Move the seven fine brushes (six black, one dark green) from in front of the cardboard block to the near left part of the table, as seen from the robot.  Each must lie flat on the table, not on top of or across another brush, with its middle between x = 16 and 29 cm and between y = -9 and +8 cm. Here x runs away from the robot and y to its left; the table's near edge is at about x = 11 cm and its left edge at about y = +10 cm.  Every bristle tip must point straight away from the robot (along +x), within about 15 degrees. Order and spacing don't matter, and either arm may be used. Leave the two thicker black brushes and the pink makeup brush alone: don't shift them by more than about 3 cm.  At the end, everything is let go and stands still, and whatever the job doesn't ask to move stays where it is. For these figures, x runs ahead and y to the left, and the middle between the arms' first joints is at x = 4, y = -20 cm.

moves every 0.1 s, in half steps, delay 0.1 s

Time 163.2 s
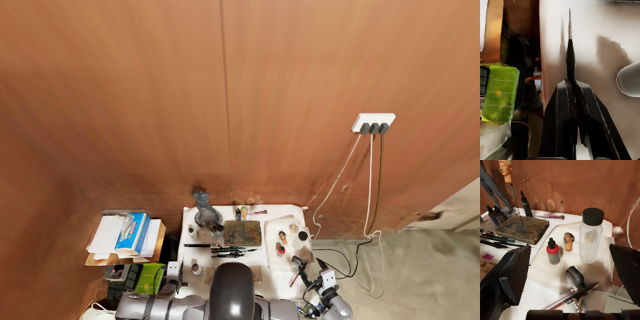C550 R566728311464525590593505536080e550734244 L430767313503574567600497499004e415692271

L489522474492500503497
L491522475492500503497
L489520474490500502497
L489520474490500502497
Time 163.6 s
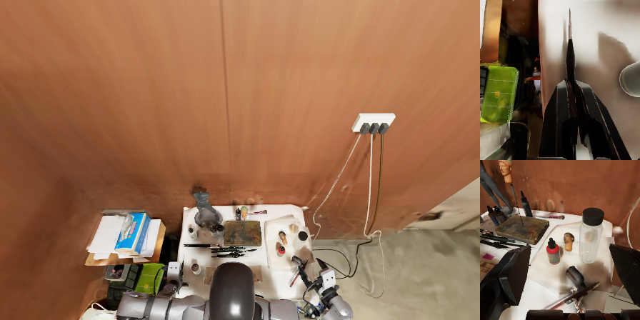C550 R566728311464525590593505536080e550734244 L430768313503574568600497499004e415693272

L490520472490500504497
L489522474491498505497
L490522472490498502497
L489522474492498503497
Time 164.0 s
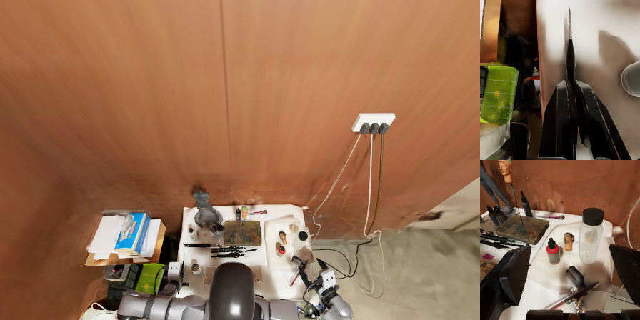C550 R566728311464525590593505536080e550734244 L430769313503574568600497499004e415694272

L488522473490500502497
L490520472490500502497
L490518472490500504514
L490518472490498504508
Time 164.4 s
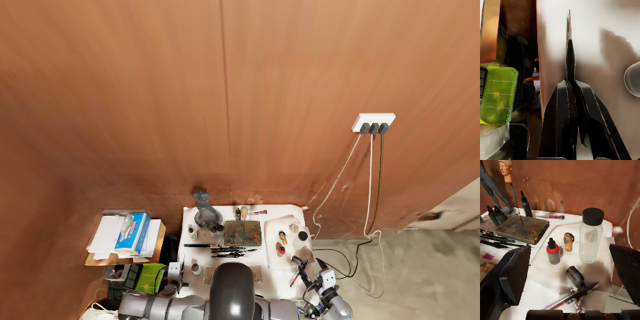C550 R566728311464525590593505536080e550734244 L430770313503573568600497498006e415695273

L491518470490500504505
L491518470490500504500
L491518470490500504500
L491518470488500503500
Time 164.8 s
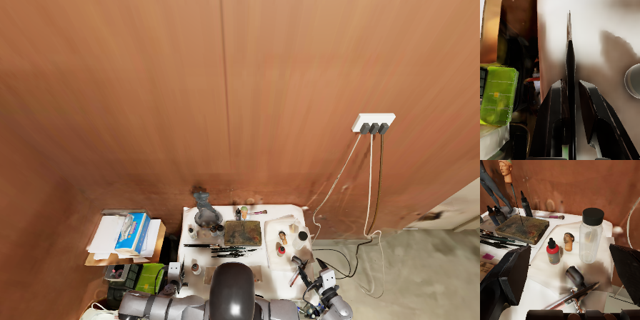C550 R566728311464525590593505536080e550734244 L430770313503573568600497499012e415695273

L492518468488500503500
L492518468488500503500
L491518470488500503500
L492518468488500503500
L492518468488500503500
L492518468488500503500
L492518468488500502500
L492518468488500502500
L492518468488500503500
L489518469490500504500
L490518467488500503500
L492518468488500503500
L492518468488500503500
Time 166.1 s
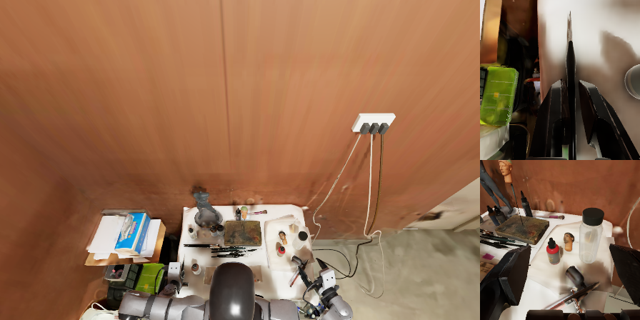C550 R566728311464525590593505536080e550734244 L430770313503573569600497499012e415695273

L489518469488500503500
L492518468488500503500
L491518470488500503500
L489518469488500503500
L492518468488500503500
L491502470490500504500
L489486469490500504500
L493478471490500502500
L498480475491502501500
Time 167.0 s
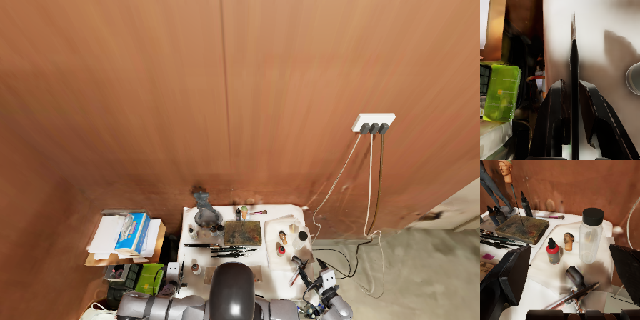C550 R566728311464525590593505536080e550734244 L428768312501574568600499500012e415693271

L505476489490518498500
L506468502490530498500
L507472514488538497500
L511484515485542494500
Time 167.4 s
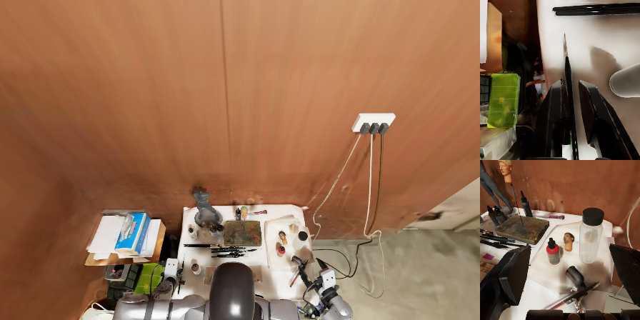C550 R566728311464525590593505536080e550734244 L430759315513574566599496485012e416685268

L507492514486538496500
L500496511489532500500
L500496511489528500500
L494502504490518502500
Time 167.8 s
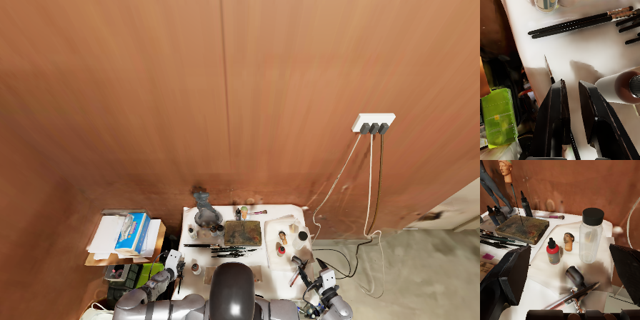C550 R566728311464525590593505536080e550734244 L433757320528575560594492466012e417684267

L498504504492518503500
L502502505493520501500
L505500513493526501500
L497502507492518503500
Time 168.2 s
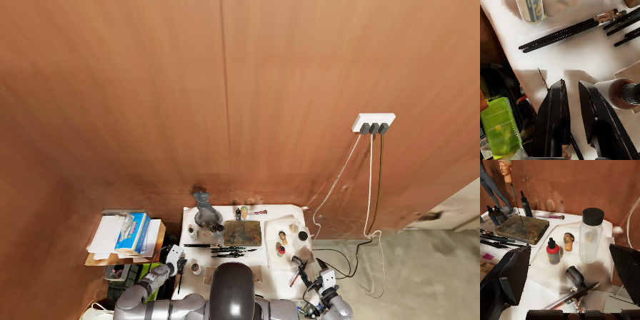C550 R566728311464525590593505536080e550734244 L436755323539575553587489452012e417685268

L499504506492518503500
L503502508492520503500
L510502513493524501500
L499504506494516504500
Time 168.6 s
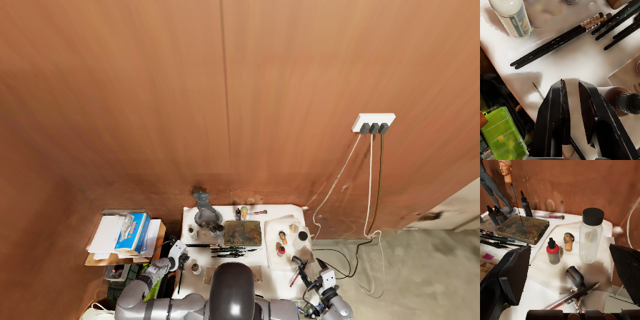C550 R566728311464525590593505536080e550734244 L439754326545576547581488442012e416687270

L501506507494516504500
L505504509494520504500
L514504513495524502500
L503504508496516505500
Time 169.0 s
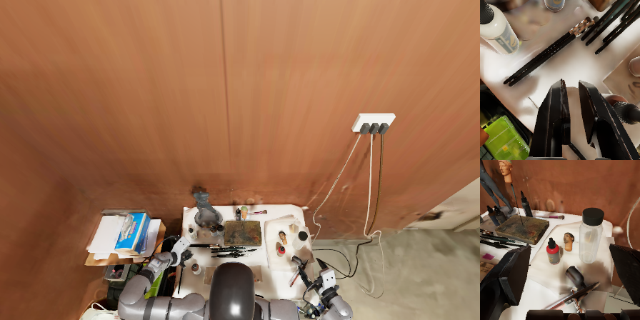C550 R566728311464525590593505536080e550734244 L443753328552576539572486432012e416689274

L506506507496516505500
L510506507496518505500
L518506508497522503500
L510506507496518505500
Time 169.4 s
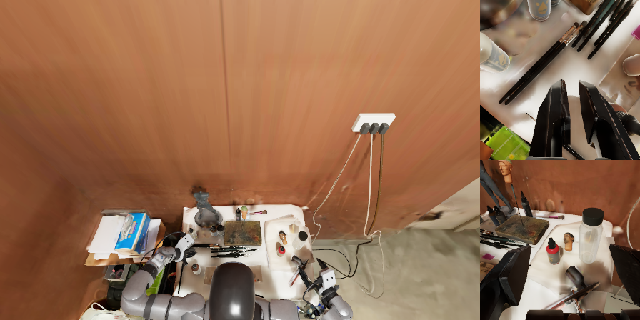C550 R566728311464525590593505536080e550734244 L448753330557577530561485422012e416692278

L513506505496518505500
L516506504496518505500
L520506504496520505500
L517508505498518506500
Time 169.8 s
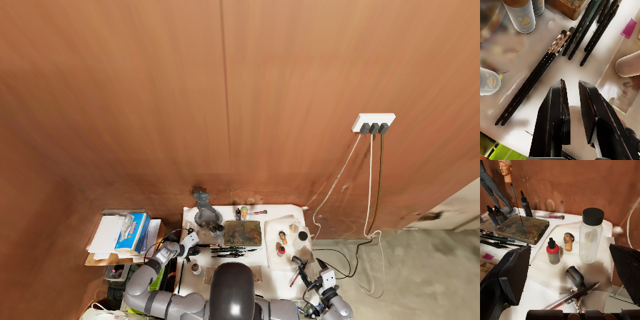C550 R566728311464525590593505536080e550734244 L452753331560577523552485416012e417694281

L516510503498518504500
L517510501498518504500
L521508502498518504500
L523508503500518504500
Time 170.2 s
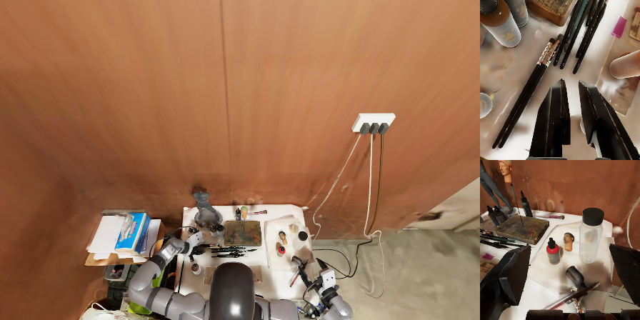C550 R566728311464525590593505536080e550734244 L458754331562577514541484410012e418696285

L513508501500512504500
L513510501500512504500
L516512498500514504500
L523514497500518504500
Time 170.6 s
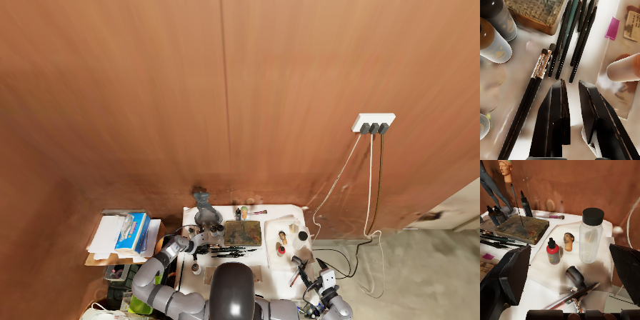C550 R566728311464525590593505536080e550734244 L463755331562578508530485406012e419697288

L520514498499516506500
L517514496499514506500
L515516496499512506500
L516518494500514504500
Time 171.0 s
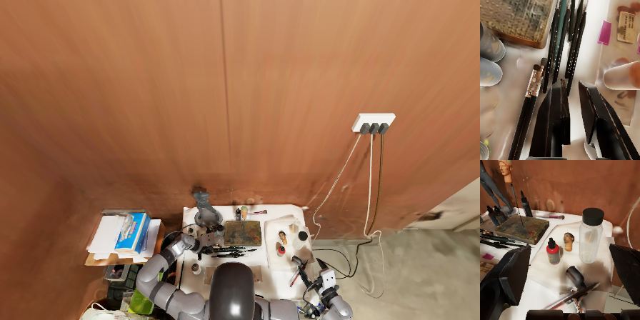C550 R566728311464525590593505536080e550734244 L468756331562579502520487403012e421699292

L521520492500516504500
L520518493502514505500
L518518494502512505500
L516518494502510505500
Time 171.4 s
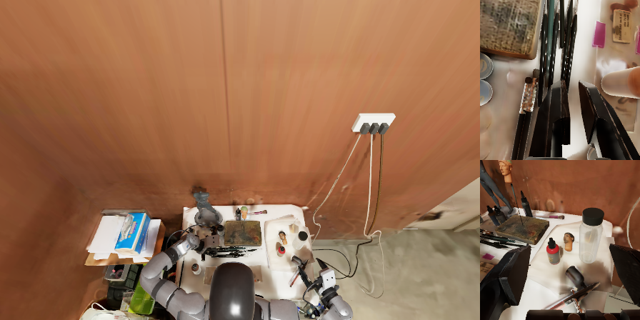C550 R566728311464525590593505536080e550734244 L472758329561579498512488401012e422701294

L514518493500510504500
L511518494500510504500
L504514495500506504500
L501514498501504503500
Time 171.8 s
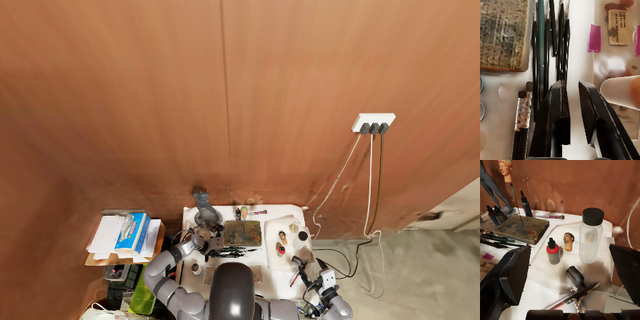C550 R566728311464525590593505536080e550734244 L476760328560580494505489401012e424702296

L501514498501504503500
L505516498
L502520496500502504500
L500520496500502504500
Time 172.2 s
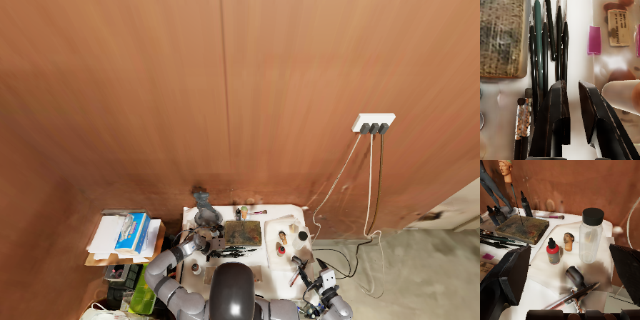C550 R566728311464525590593505536080e550734244 L478761328560580493502490401012e425703297

L496516494
L498516495
L498516495
L498518495
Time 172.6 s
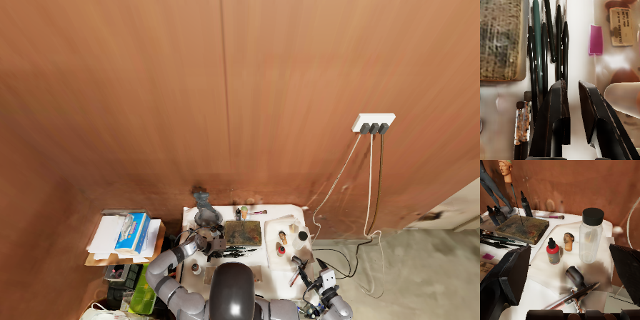C550 R566728311464525590593505536080e550734244 L479762327560580494501491400012e425704298

L495518496498502504500
L495518496
L495518496
L496518494
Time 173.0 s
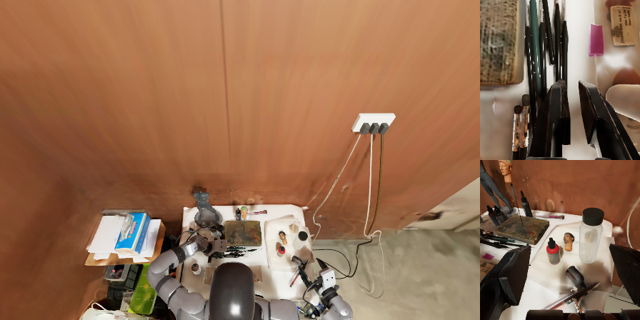C550 R566728311464525590593505536080e550734244 L479764327559580493500491400012e426705298

L495516496
L493516497
L493516497
L493518497
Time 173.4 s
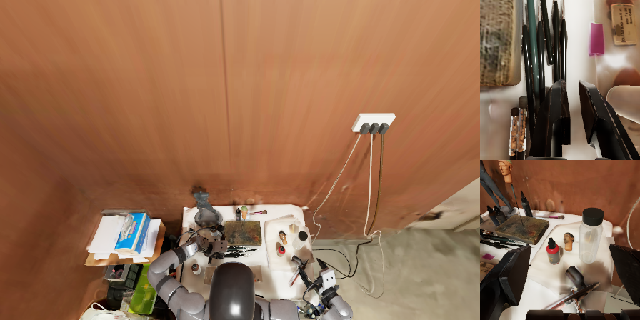C550 R566728311464525590593505536080e550734244 L480765327559580493500491400012e426705298

L493518497
L493518497
L493514497
L493512497
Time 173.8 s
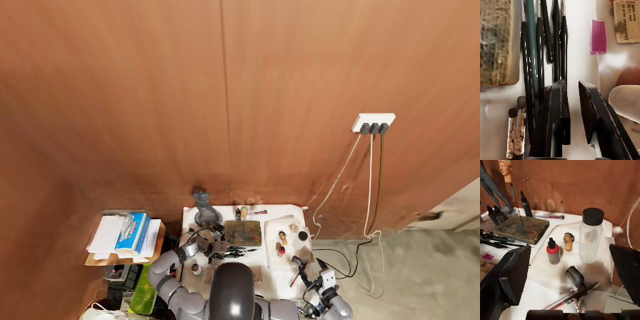C550 R566728311464525590593505536080e550734244 L480766327559580493500491400012e426706298

L493510497
L493510497
L493510495
L495510496
L494508498
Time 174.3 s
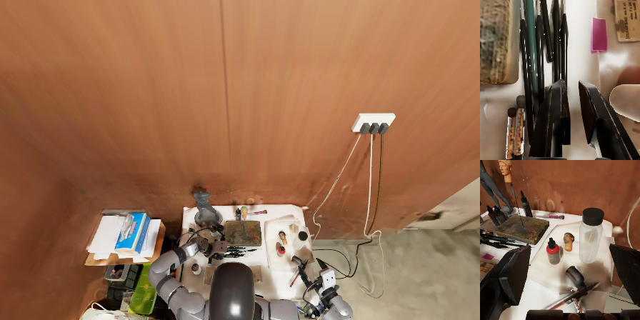C550 R566728311464525590593505536080e550734244 L479767327559580493500491400012e426706298

L494508498
L494506498
L497506497
L497506497
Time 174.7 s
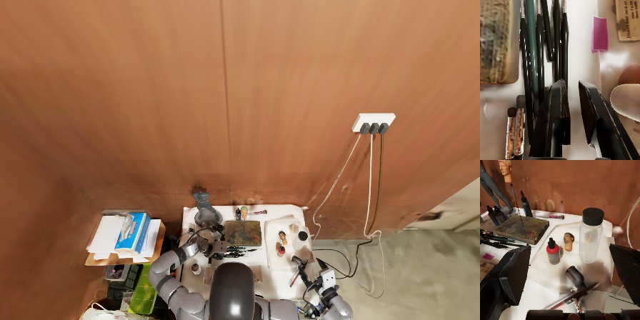C550 R566728311464525590593505536080e550734244 L479767327559580493500491400012e426706298

L497506497
L495506496
L495506496
L495506496
L495506496
L495506496
L496504498
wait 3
L500502504
L501504507500496500500
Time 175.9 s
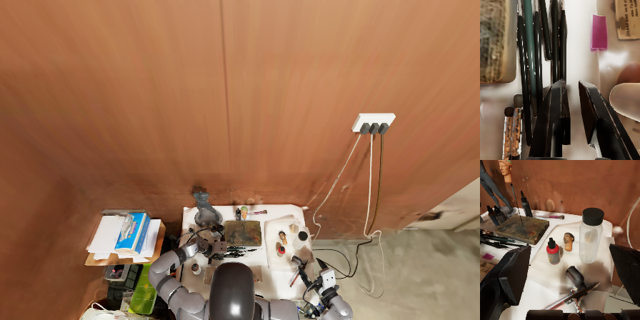C550 R566728311464525590593505536080e550734244 L479767327559581492500491400012e426707298

L502506505
L501504503
L502504501
L502506501
